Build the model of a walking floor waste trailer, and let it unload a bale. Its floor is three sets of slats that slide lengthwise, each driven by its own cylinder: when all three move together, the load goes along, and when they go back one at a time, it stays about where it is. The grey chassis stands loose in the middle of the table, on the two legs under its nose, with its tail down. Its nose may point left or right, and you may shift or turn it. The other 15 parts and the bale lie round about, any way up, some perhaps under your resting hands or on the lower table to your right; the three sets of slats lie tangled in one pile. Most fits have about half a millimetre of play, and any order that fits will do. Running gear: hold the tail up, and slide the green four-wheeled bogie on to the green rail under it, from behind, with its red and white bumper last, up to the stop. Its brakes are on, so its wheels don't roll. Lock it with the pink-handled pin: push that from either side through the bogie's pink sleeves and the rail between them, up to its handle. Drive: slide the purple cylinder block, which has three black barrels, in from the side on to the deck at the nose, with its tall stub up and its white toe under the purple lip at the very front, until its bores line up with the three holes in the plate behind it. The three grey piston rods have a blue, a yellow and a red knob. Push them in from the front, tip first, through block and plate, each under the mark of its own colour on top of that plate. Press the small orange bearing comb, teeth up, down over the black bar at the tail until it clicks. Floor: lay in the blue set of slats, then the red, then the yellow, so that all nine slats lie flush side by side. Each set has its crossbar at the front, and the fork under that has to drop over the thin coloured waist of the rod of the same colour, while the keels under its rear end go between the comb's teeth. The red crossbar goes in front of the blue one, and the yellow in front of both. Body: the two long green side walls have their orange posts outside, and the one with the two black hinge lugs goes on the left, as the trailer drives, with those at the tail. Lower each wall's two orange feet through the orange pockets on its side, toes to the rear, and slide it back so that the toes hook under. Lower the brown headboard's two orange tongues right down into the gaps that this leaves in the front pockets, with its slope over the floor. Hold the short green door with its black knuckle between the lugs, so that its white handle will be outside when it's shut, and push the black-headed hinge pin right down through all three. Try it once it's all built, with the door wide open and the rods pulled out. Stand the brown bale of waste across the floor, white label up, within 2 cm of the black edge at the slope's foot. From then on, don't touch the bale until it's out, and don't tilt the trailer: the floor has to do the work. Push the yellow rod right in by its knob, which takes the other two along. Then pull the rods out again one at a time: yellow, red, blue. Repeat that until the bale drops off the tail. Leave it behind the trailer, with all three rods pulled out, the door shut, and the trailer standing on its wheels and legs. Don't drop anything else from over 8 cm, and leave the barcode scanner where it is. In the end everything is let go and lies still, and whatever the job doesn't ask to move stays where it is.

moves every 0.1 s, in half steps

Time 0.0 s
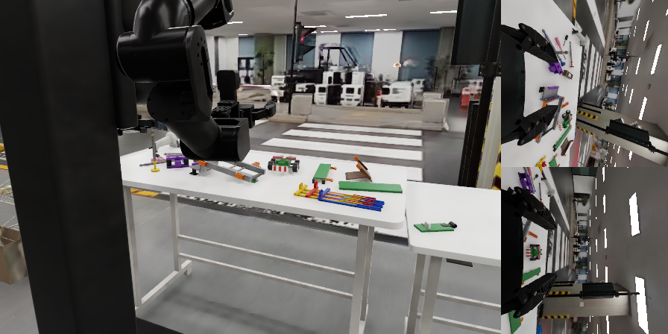C516 R502527519531485594595498469102e464498393 L417557574554527580584484448102e333510460

R508514521503502517500
R514530543504504535500
R509542569501498548500e565544519
R505546586497492558500e588544522
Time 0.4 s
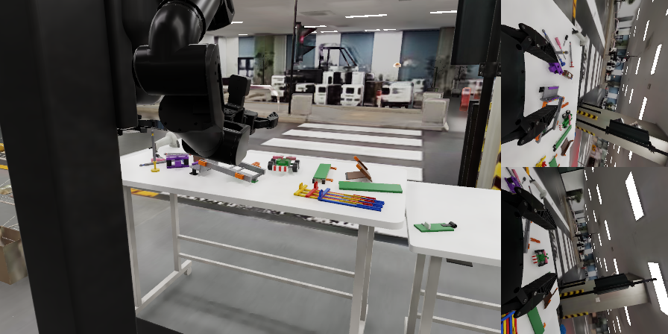C516 R505535528535494593591524467102e471503396 L417557574554527580584484448102e333510460

R492546600489480551500
R487548603481474546500
R488546600473468533494
R491548598467466522494
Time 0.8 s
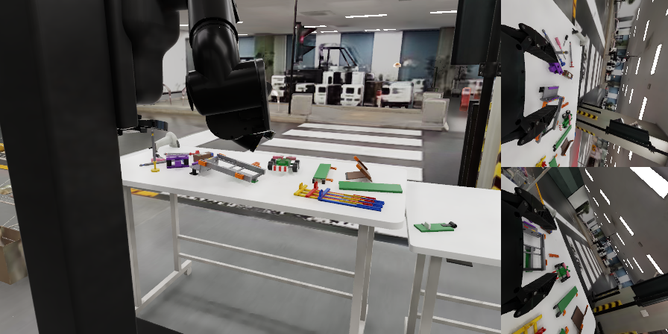C516 R503548548515521597585547477100e490511405 L417557574554527580584484448102e333510460

R505552595459466506489
R514556594454464497491
R532560588450470486488
R546562584449476477491
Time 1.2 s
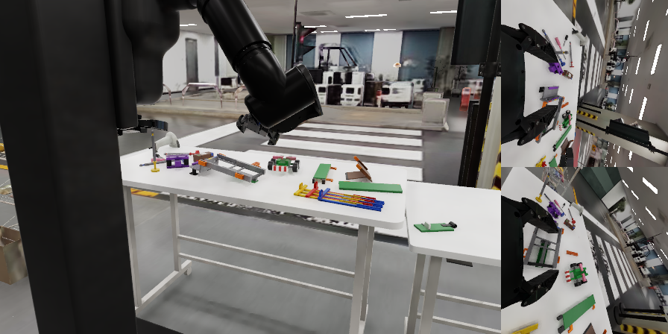C516 R505563564496555584591537480088e513517427 L417557574554527580584484448102e333510460

R555564577452482475491
R565566570453490472494
R569566561456498473500
R564564557460502475500
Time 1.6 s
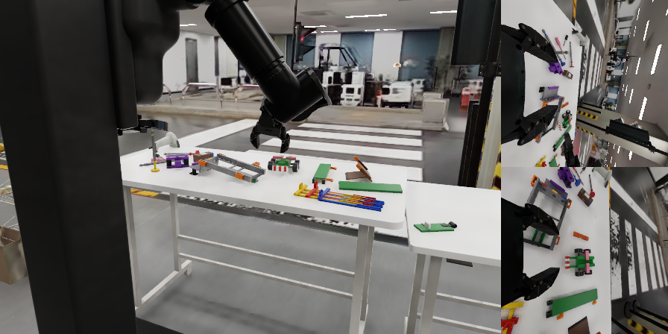C516 R519578576505580560596512476081e522519458 L417557574554527580584484448102e333510460

R557562545467504480500
R549558538474506483500
R532552530485504490500
R514544527495502499500
